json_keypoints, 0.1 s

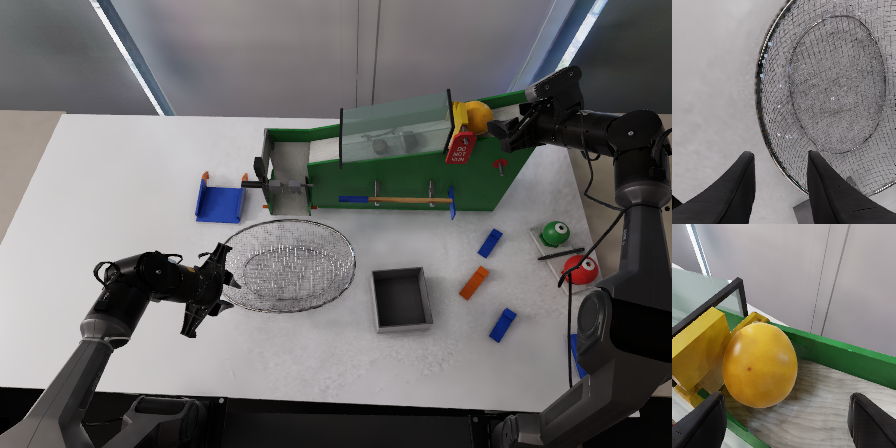R 521 -268 315, 68 47 -56, 58 -81 2, 69. L 215 232 154, 18 -28 -94, 92 -29 26, 31. Camera 3 0 875, 46 5 -89, 6 -100 -2
{"right": {"points": [440.1, -324.8, 382.8, 495.4, -232.0, 314.1, 547.4, -304.6, 316.0]}, "left": {"points": [193.3, 265.6, 266.8, 238.5, 224.7, 160.3, 191.7, 239.7, 146.9]}}

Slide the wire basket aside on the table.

{"right": {"points": [440.2, -322.7, 384.0, 494.6, -228.3, 316.8, 547.4, -300.2, 317.7]}, "left": {"points": [191.7, 264.8, 254.7, 234.4, 220.8, 148.6, 186.8, 232.3, 136.6]}}
